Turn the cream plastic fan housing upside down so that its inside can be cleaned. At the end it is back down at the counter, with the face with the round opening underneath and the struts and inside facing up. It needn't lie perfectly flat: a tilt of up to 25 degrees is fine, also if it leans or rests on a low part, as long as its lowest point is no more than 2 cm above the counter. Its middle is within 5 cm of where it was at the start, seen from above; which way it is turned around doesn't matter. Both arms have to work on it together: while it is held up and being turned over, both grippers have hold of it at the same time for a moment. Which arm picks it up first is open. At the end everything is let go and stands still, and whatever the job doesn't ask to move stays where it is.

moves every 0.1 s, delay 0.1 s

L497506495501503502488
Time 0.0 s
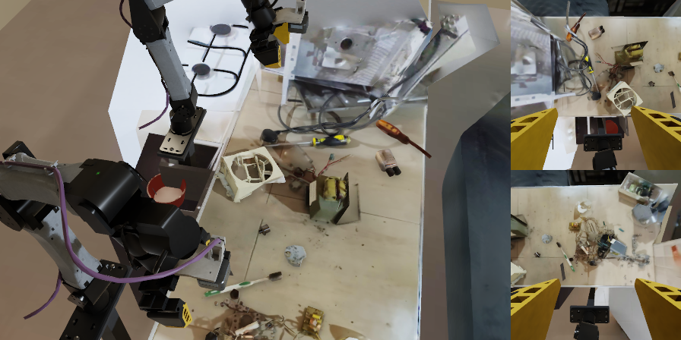C550 R482678343545589490476501403093 L522677499546588488476500403093

L493513489503506505488
L488522481505511508481
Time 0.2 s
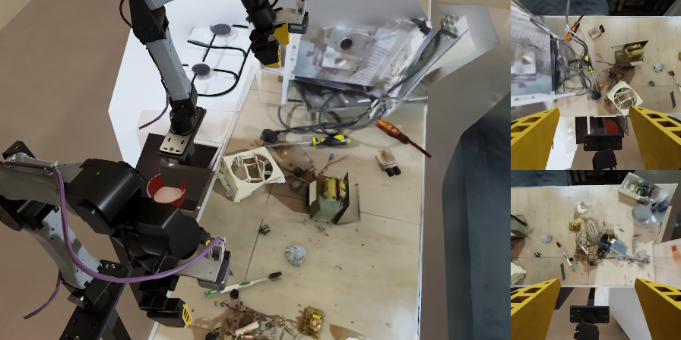C550 R482678343545589490476501403093 L521678499545589488475500403085

L484527474506515510487
L487519481505512508493
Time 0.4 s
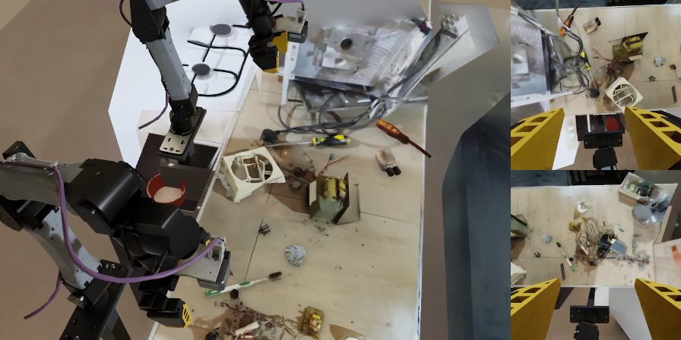C550 R482678343545589490476501403093 L520682495540591487470500405073

L486519482506512508488
L484522480507514509488
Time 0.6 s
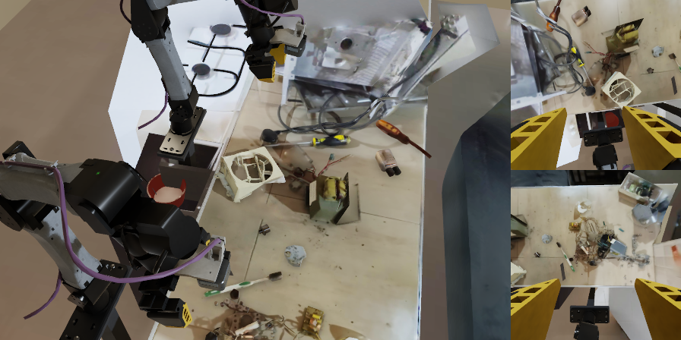C550 R482678343545589490476501403093 L518685491536592487464501407067

L483524480507514510493
L481527478508515512487
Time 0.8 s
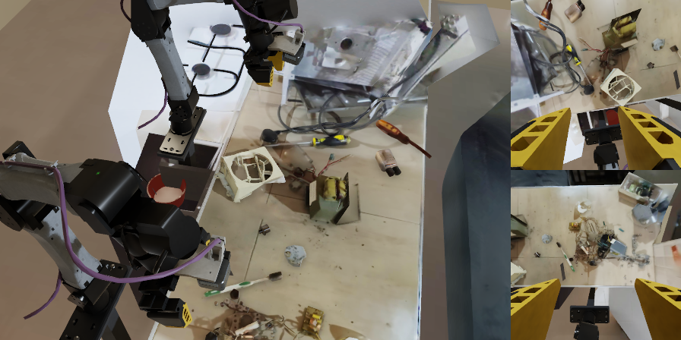C550 R482678343545589490476501403093 L516688487531594487457502410058

L481527477509515512487
L481525480508514512493
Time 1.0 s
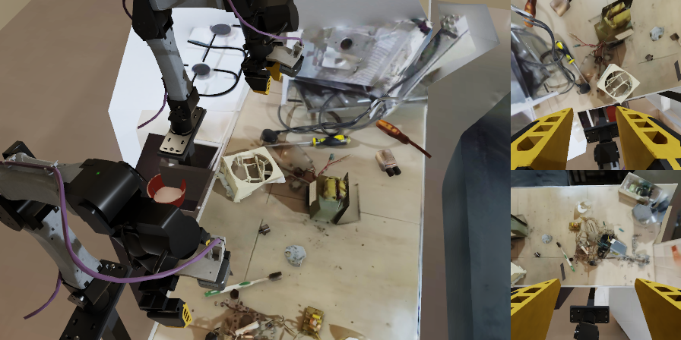C550 R482678343545589490476501403093 L514692483526596487451502413049

L480526480508514513488
L479527480509514513488
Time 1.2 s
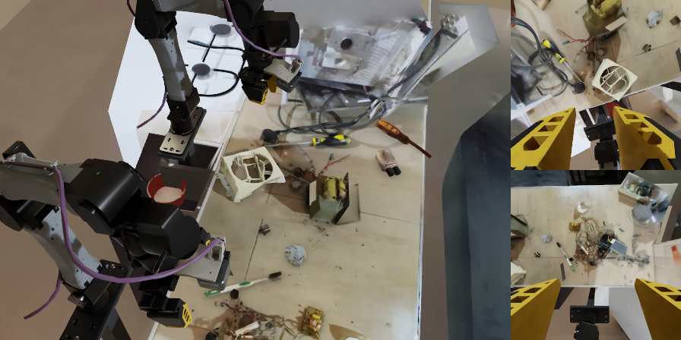C550 R482678343545589490476501403093 L512696479520597489444502417042

L480524482508514512493
L479526481509515513500
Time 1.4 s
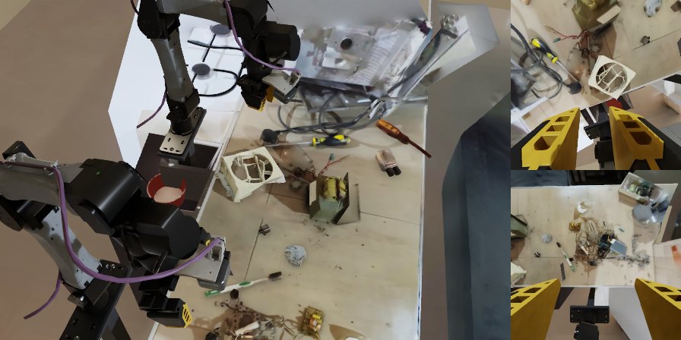C550 R482678343545589490476501403093 L510700475515598491438502421034

L478527481509515513500
L479524483508514512500
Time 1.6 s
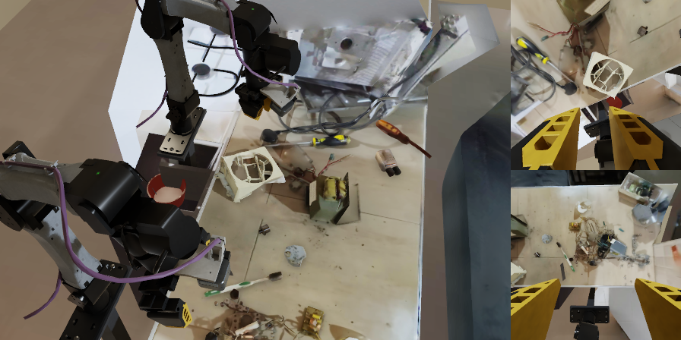C550 R482678343545589490476501403093 L508704471509599493433501426033

L478526482509515513500
L479527481508516513500
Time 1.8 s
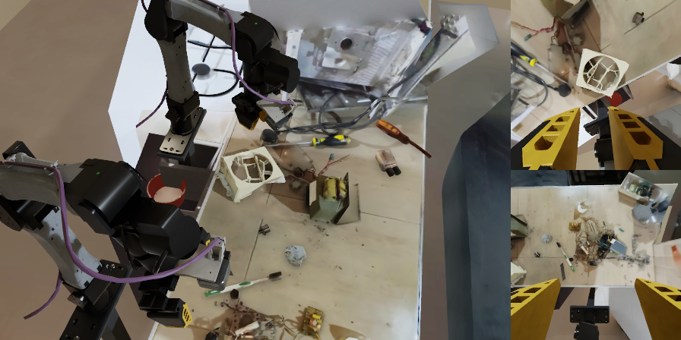C550 R482678343545589490476501403093 L505708467503600496428500431033

L480525484508515512500
L479528484508516513500
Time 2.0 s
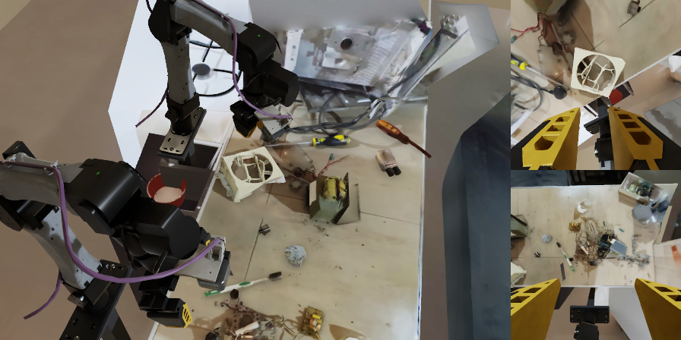C550 R482678343545589490476501403093 L503712464498600500423498436033

L481527485507515512500
L482526485506515511500
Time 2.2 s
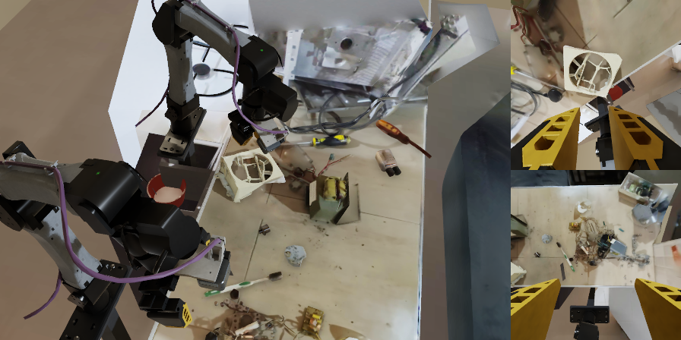C550 R482678343545589490476501403093 L501716461493600505419497441033

L483525488505513511500
L484521491504512510500
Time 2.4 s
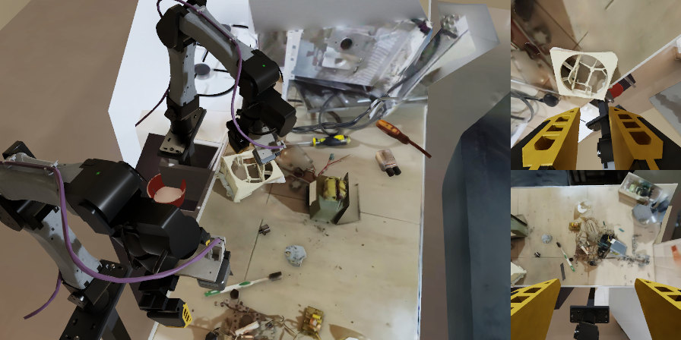C550 R482678343545589490476501403093 L499721459489599509416495446033

L485518494503510510500
L485515495503509509500
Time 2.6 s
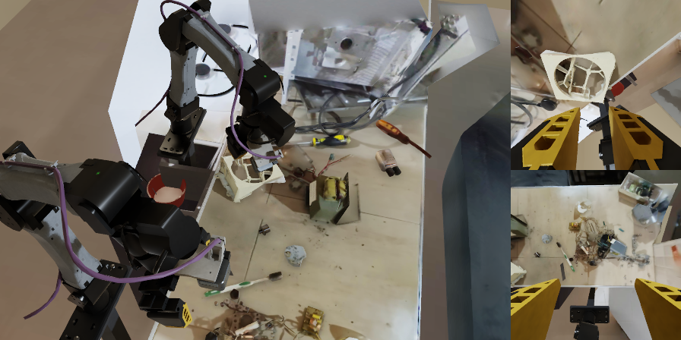C550 R482678343545589490476501403093 L498724458487598512414494450033

L487511497502508508500
L487510498502507508500
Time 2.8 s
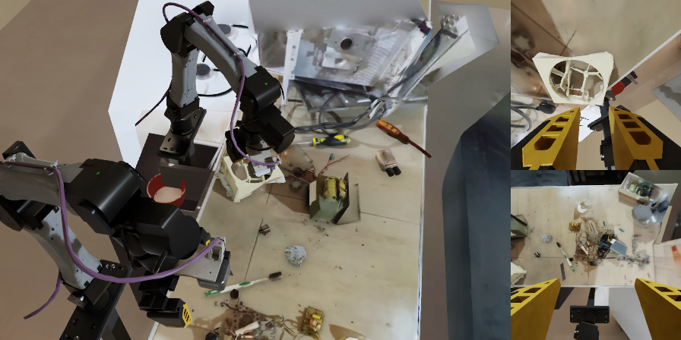C550 R482678343545589490476501403093 L497726457485598513412493453033

L487510500502507508500
L487510501503507508500
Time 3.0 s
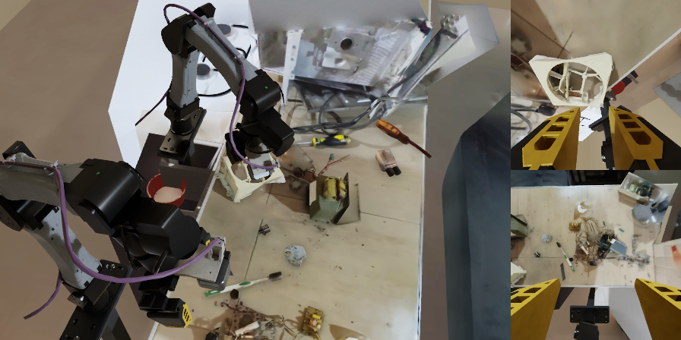C550 R482678343545589490476501403093 L497727456484598514411492455033

L486511501503507509500
L487509501502506508500
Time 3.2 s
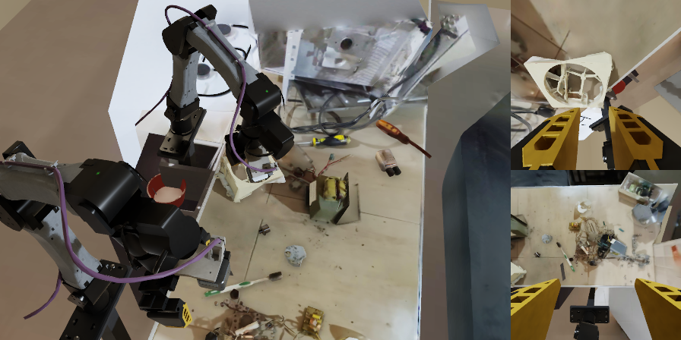C550 R482678343545589490476501403093 L496729456483597515410491456033

L488507501502505507500
L488503501502504507500
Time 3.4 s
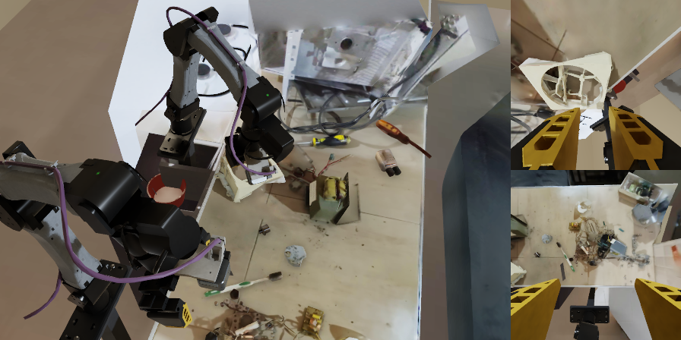C550 R482678343545589490476501403093 L496730456482597516410491458033

L489502501501503506500
L489501501501503506500
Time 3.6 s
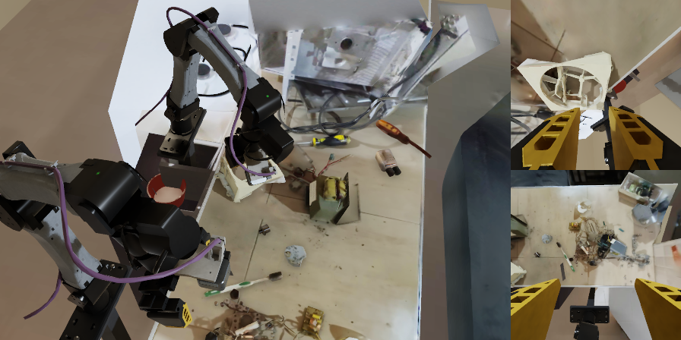C550 R482678343545589490476501403093 L496731456482597516410490458033

L489501501501503506500
L490501502502503506500
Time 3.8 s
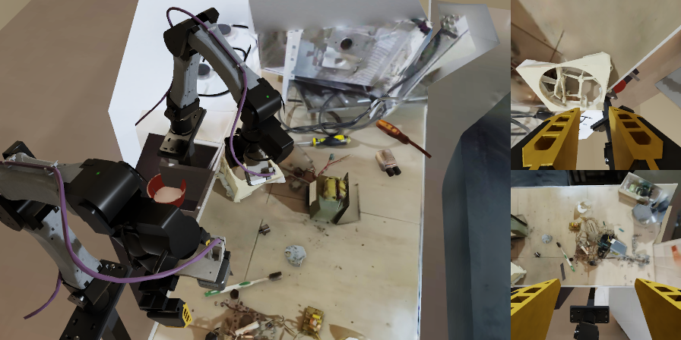C550 R482678343545589490476501403093 L496731456482597516409490459033

L491500503502502505500
L493499504502501504500
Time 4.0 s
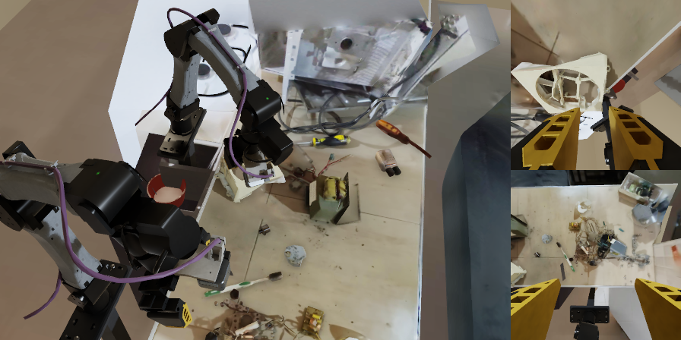C550 R482678343545589490476501403093 L495731455480597516409488461033

L494497505502500503500
L495497505
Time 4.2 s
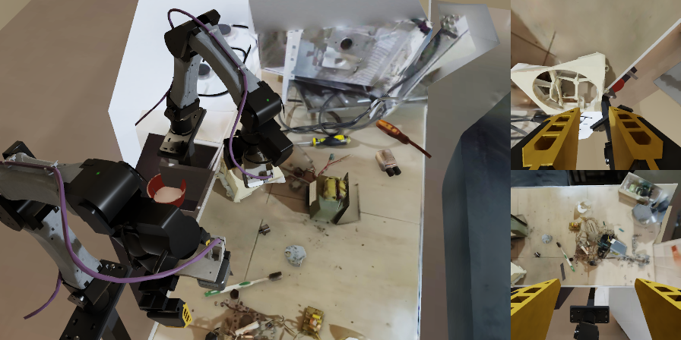C550 R482678343545589490476501403093 L494732455479596516409486461033

L497498504
L499499502
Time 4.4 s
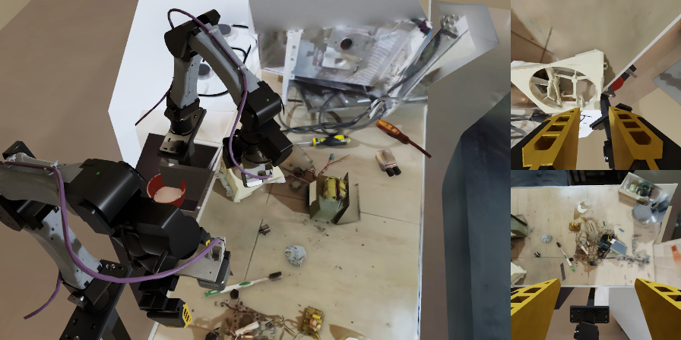C550 R482678343545589490476501403093 L493731456477596517409486461033

hold
hold
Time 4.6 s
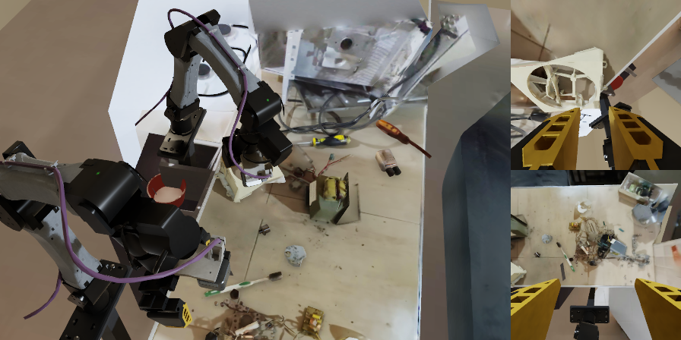C550 R482678343545589490476501403093 L493731456477596518409485461033

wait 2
L498503500
L496506500500501500500
L493511500
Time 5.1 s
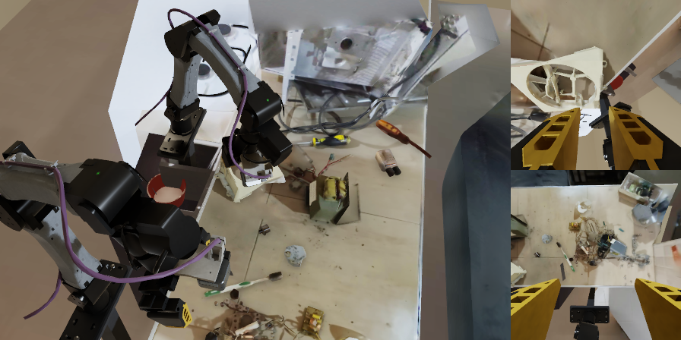C550 R482678343545589490476501403093 L493731457476595519409485461033

L494513498500501501500
L494520497499502501500
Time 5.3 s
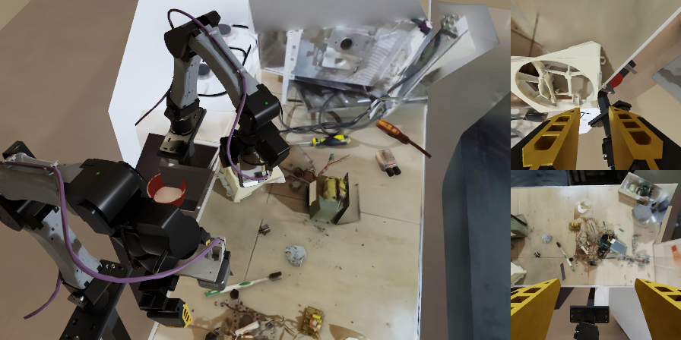C550 R482678343545589490476501403093 L491733458474594521409484461033

L496525495497502500500
L498524495497502500500
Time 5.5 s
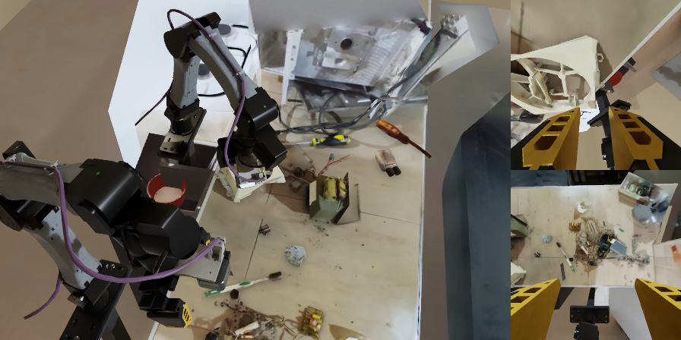C550 R482678343545589490476501403093 L489735459473594523409483462033

L501522493496501498500
L504520491495501497500
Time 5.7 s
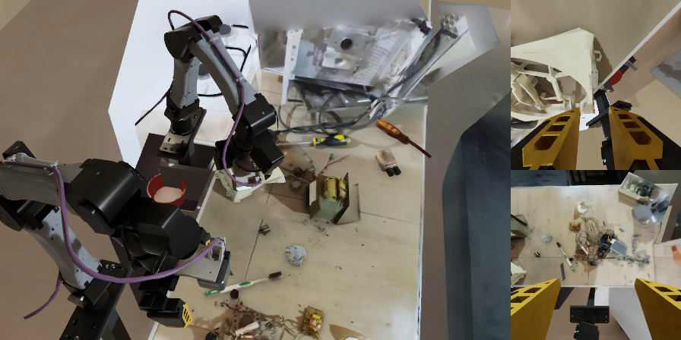C550 R482678343545589490476501403093 L487738460471593524409481462033

L503520492495500497500
L503518492495500497500
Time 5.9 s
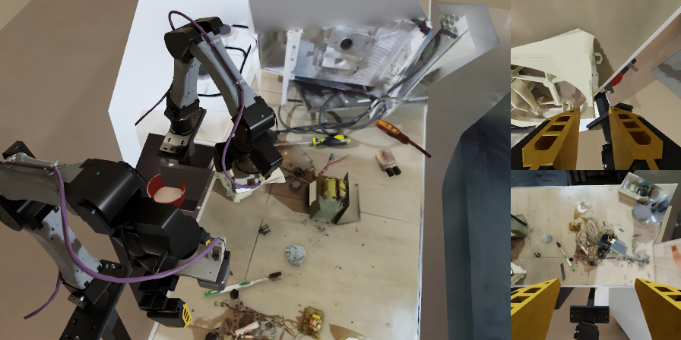C550 R482678343545589490476501403093 L486740460471593524409481463033

L504516492496500497500
L504515492496500497500
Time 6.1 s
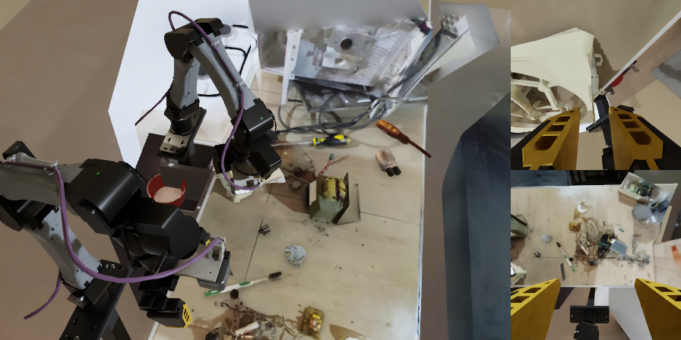C550 R482678343545589490476501403093 L486742461471593523409481463033

L504515493496500497500
L504512493496500497500
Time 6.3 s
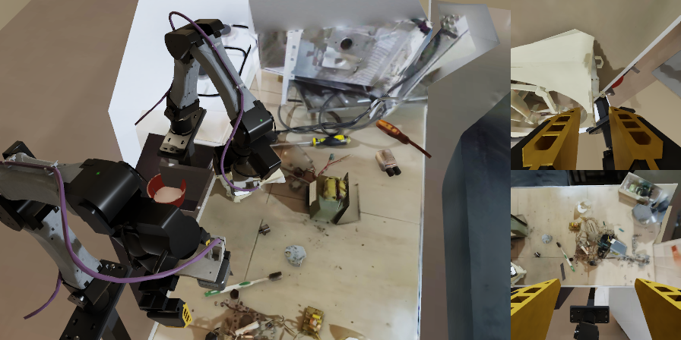C550 R482678343545589490476501403093 L486744461471593523409481463033

L504511493496500497500
L505510492496500497500
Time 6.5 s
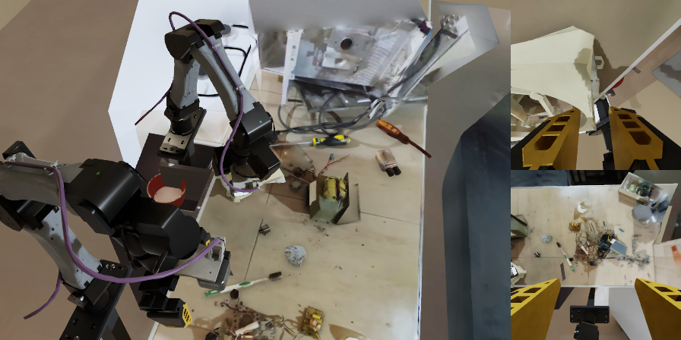C550 R482678343545589490476501403093 L485745461471593523409481463033

L504510493497500497500
L504508493497500497500
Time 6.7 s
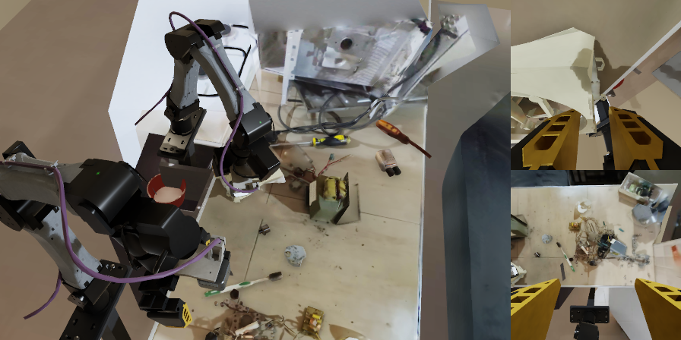C550 R482678343545589490476501403093 L485745461472593523409481463033

L504507493497500497500
L505507493497500497500
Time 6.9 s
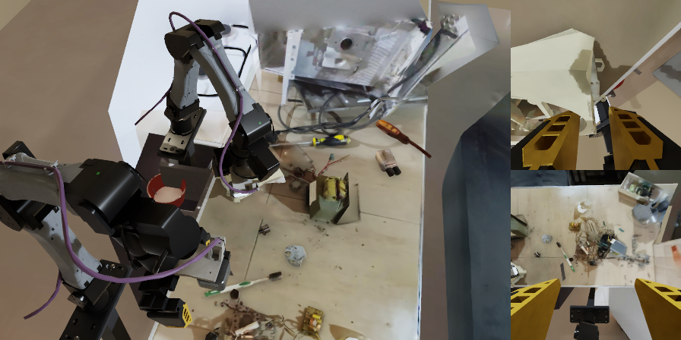C550 R482678343545589490476501403093 L485746461472593522409481463033

L505506493497500497500
L505506493497500498500
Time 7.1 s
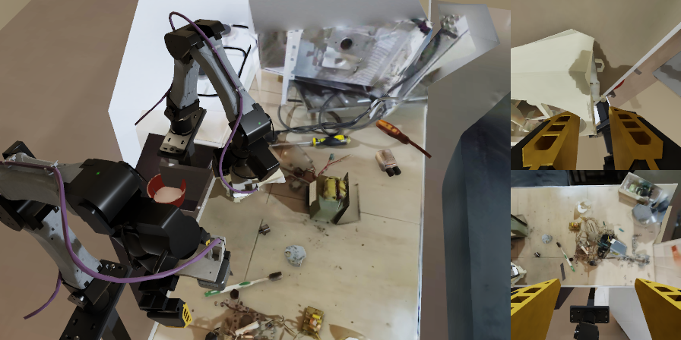C550 R482678343545589490476501403093 L485746461472593522409481463033

L504505495498500498500
L503504496
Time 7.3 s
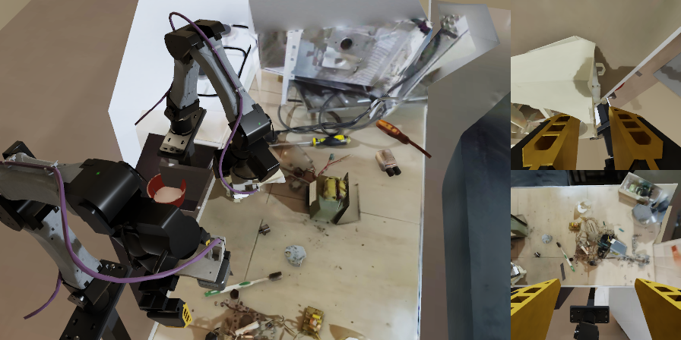C550 R482678343545589490476501403093 L486747460473594521409482464033

L502502498
hold
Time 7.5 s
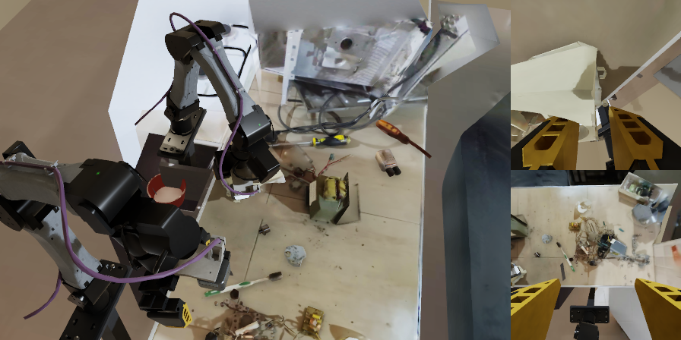C550 R482678343545589490476501403093 L486747459474594520408482464033

hold
hold
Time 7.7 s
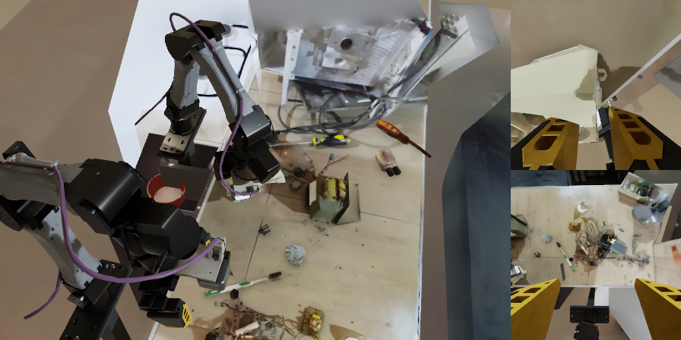C550 R482678343545589490476501403093 L487747459474594520408482464033

hold
L499499501500499500467
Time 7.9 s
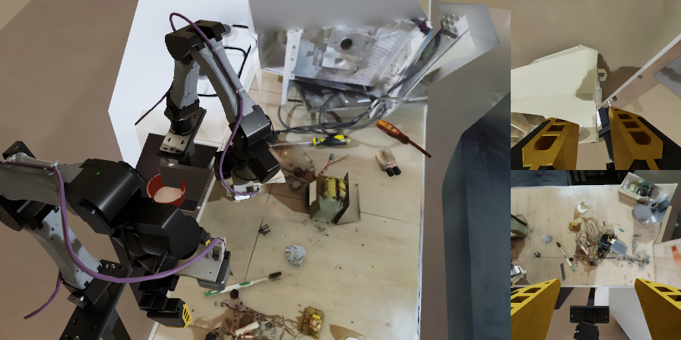C550 R482678343545589490476501403093 L487747459474595520408482464033

L499499501500499500467
L500499501500499500488
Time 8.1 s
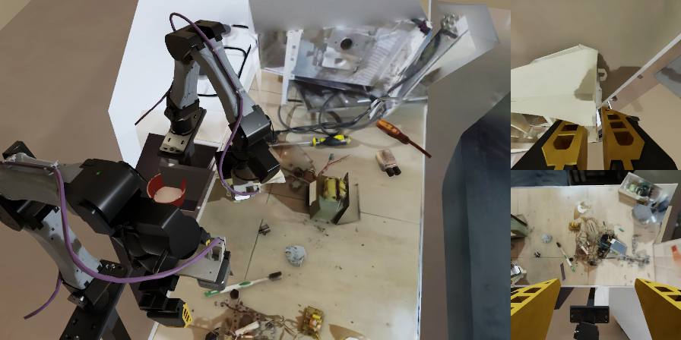C550 R482678343545589490476501403093 L487747459474594520408482464009

hold
hold
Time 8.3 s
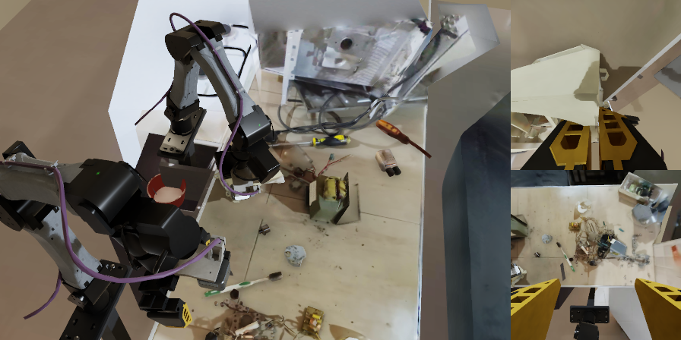C550 R482678343545589490476501403093 L486748459474594520408482464005

hold
R502499504500496498487 L500492500
R503499509500493496487 L500485500
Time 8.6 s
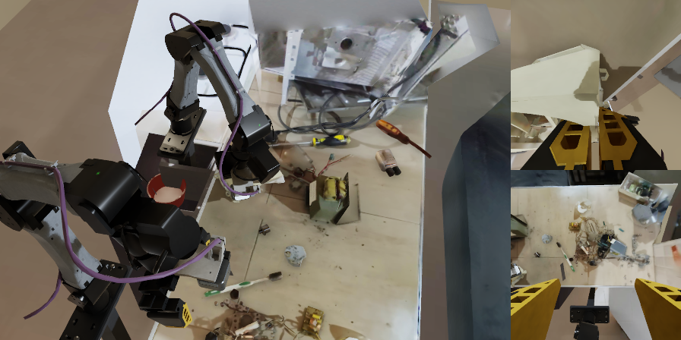C550 R482678343545589490476501403091 L486748459474594520408482464005

R506498516499487493481 L500477498496503498497
R509496523499482490487 L500469497492505496497
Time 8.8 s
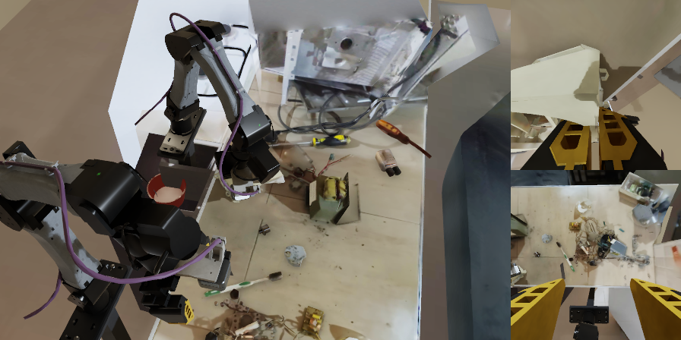C550 R482679343545589490477501403078 L486747459474594520408482464005

R511491529498478486480 L501464495486509492497
R513488532498475484487 L501463494481512490497
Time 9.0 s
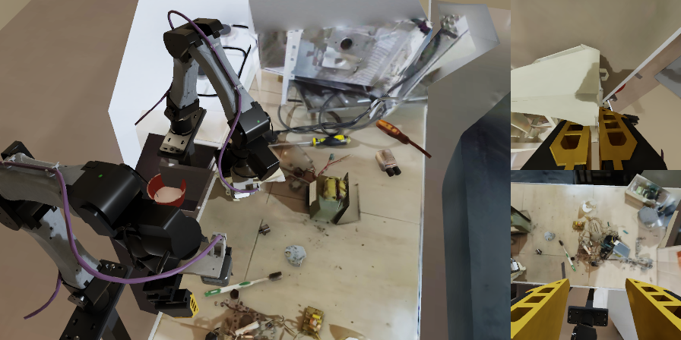C550 R483680346548588494484501401066 L487745458476596517408483465005

R514488533499474483481 L499469495480515490497
R515487534499472483487 L499476494479516490497
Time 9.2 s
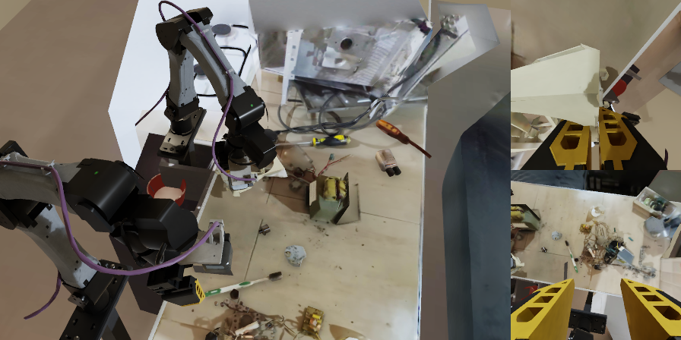C550 R484680350553585498495501400053 L487739458482598509405485471005

R516487534499472482480 L503479489478517489497
R515486535498471482487 L506478485476517487497
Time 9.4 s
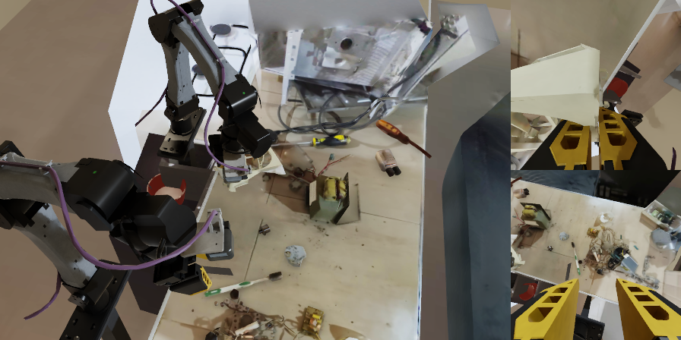C550 R486679354558582505506501400041 L485736459485599502403486479005

R515485535498472481493 L509477482474517486497
R514484536498471481500 L509477480474517485497
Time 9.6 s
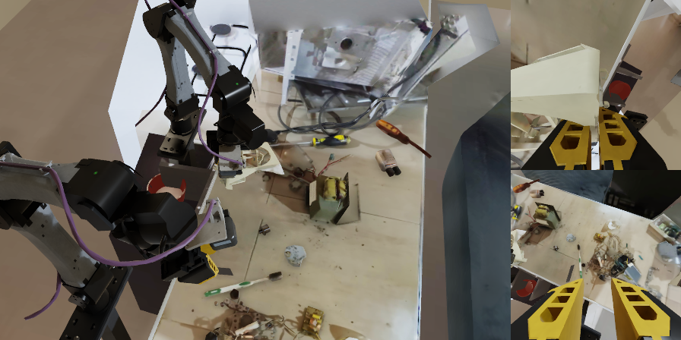C550 R488679358562578512518500402031 L485734458490599494401489487005

R514484536499471481500 L510477479473517485497
R513484536499471481500 L511476478473517485497
